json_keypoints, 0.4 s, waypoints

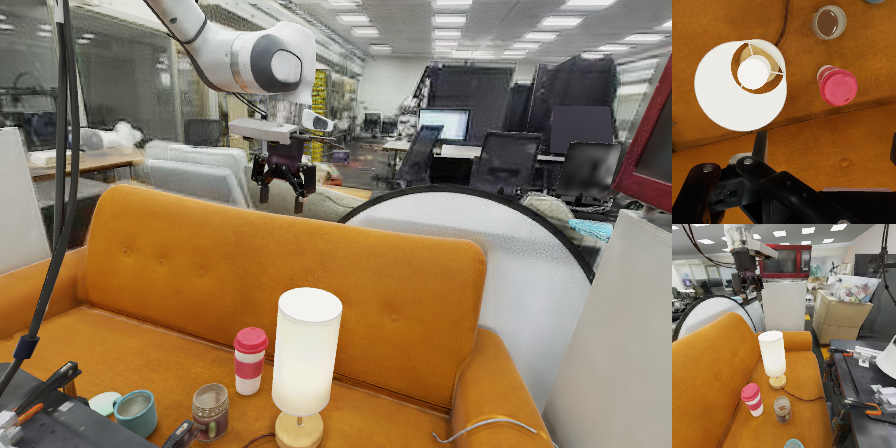R 545 -64 581, -8 5 -100, 12 99 4, 88. Camera -42 -433 800, 87 35 -34, 40 -92 6
{"arm": {"points": [553.7, -69.8, 701.0, 538.0, -117.7, 579.4, 551.1, -10.6, 583.5]}}

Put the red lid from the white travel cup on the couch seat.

{"arm": {"points": [615.0, -2.5, 533.2, 601.8, -47.3, 410.2, 611.9, 60.0, 417.4]}}
